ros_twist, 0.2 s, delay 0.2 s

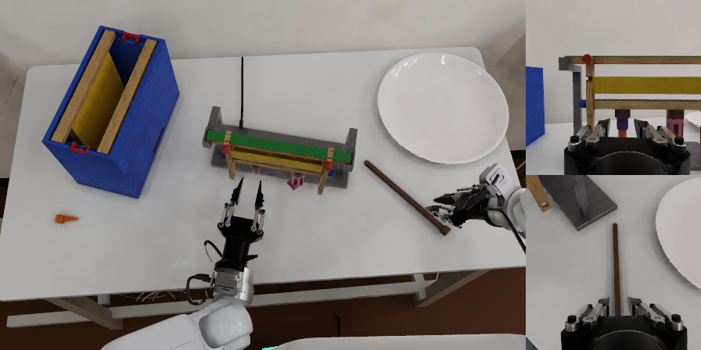R 480 -348 64, 37 31 -88, 67 -75 1, 28. L 513 42 119, 98 -21 0, -21 -98 0, 38. Camera 108 26 1081, 40 -1 -91, -2 -100 0

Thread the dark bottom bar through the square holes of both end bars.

right_twist: {linear: {x: 0.017, y: 0.010, z: -0.080}, angular: {x: -0.01, y: 0.04, z: 0.03}}
right_gripper: {position: 0.028}
left_twist: {linear: {x: -0.001, y: 0.003, z: -0.002}, angular: {x: 0.00, y: 0.00, z: 0.00}}
left_gripper: {position: 0.038}
